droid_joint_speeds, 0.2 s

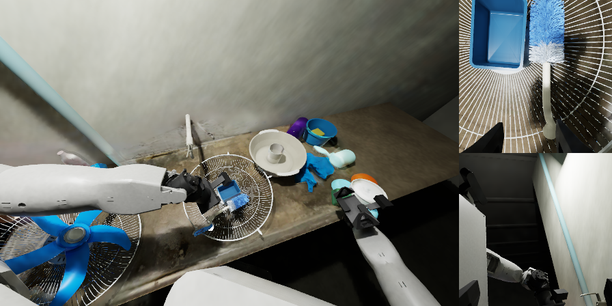R joints 5 -40 16 87 -92 -3 99, 415 -279 249, -3 58 81, 93 32 -19, 89. L joints 62 80 -93 -144 95 48 -35, 321 183 185, 26 -26 -93, -70 -72 0, 37. Torso joints -128. Base. Head 15 52. Camera 143 73 730, 59 16 -79, 26 -97 0

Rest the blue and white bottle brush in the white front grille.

done
